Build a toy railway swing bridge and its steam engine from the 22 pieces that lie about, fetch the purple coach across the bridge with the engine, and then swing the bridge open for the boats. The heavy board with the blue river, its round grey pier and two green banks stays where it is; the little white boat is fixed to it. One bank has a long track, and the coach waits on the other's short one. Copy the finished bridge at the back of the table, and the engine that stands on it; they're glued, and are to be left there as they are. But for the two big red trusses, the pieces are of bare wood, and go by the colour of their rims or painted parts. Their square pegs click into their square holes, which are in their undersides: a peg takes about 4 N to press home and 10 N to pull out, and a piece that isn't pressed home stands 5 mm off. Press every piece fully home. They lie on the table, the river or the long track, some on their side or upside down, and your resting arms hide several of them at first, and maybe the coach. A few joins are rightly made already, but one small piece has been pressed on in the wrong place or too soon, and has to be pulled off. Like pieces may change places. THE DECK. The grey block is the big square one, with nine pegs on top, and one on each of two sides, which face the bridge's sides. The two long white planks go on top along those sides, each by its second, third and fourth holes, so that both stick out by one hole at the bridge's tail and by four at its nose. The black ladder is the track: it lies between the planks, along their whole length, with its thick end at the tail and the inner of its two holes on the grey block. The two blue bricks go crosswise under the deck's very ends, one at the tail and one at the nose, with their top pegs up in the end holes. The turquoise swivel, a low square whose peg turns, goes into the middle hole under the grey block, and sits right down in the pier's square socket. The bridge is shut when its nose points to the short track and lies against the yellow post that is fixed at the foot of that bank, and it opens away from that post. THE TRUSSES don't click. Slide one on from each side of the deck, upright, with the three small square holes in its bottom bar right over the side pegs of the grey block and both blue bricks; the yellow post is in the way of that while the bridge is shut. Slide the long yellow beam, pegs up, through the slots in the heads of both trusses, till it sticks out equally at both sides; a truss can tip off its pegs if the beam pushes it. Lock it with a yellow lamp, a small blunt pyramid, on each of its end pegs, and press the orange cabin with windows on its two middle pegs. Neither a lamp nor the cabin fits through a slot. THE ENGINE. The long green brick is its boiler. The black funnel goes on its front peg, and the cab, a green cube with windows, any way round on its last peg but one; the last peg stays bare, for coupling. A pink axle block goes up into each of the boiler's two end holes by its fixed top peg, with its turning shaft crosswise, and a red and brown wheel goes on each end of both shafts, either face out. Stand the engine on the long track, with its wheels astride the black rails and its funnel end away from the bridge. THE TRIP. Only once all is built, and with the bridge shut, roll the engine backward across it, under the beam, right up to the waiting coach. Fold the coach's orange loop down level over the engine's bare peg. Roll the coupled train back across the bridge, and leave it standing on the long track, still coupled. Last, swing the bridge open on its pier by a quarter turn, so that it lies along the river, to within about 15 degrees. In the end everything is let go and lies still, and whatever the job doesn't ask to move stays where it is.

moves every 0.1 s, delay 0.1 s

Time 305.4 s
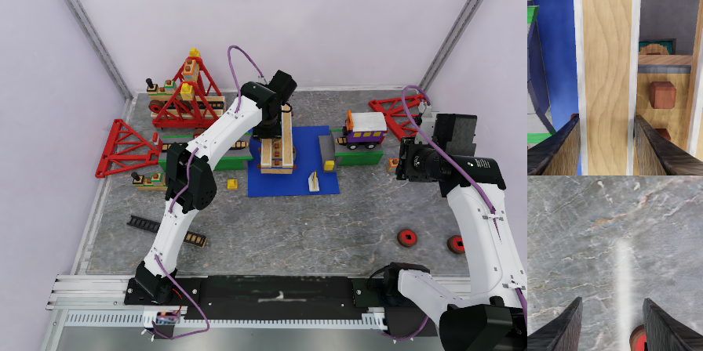C561 R589663346505577564600500493037 L501686390498590544600503498031

L497487517508494497490
L496485514508495497490
L497486516509495496490
L498481518510496495490
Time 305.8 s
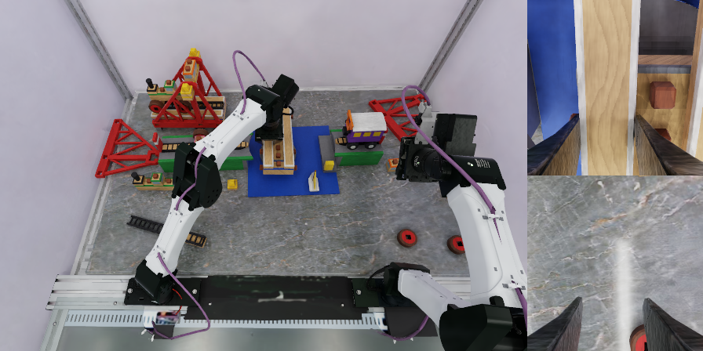C561 R589663346505577564600500493037 L502691391496590543600505499031

L499479519511496495490
L497481516510496496490
L496484514508496497490
L495486513507496497490
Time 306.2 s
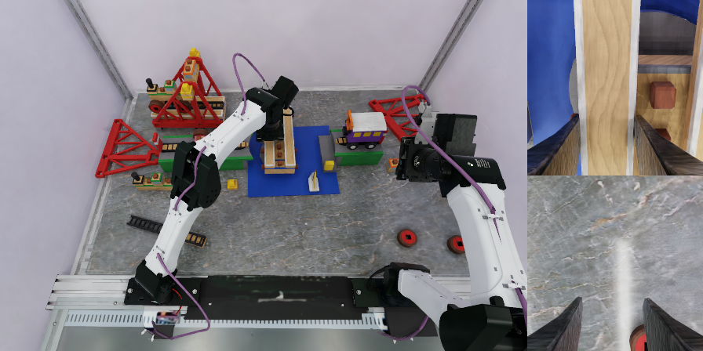C561 R589663346505577564600500493037 L503692393498589546600502500031

L495486512507496498490
L494486511506496498490
L494486510506496499490
L494486510505496499490
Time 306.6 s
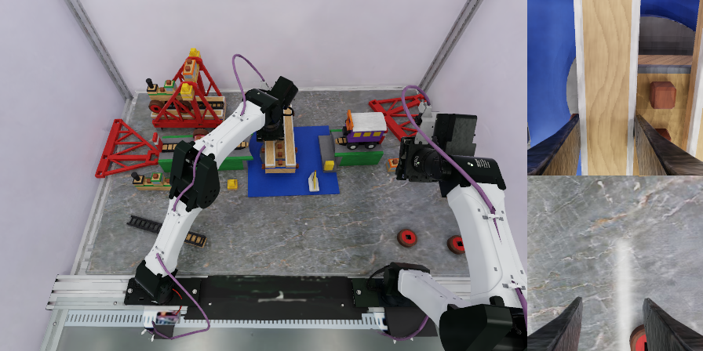C561 R589663346505577564600500493037 L503692393499588547600501500031

L494486510505496499490
L494486510505496499490
L494486510505496499490
L495486509505497499490
L497486508505498498490
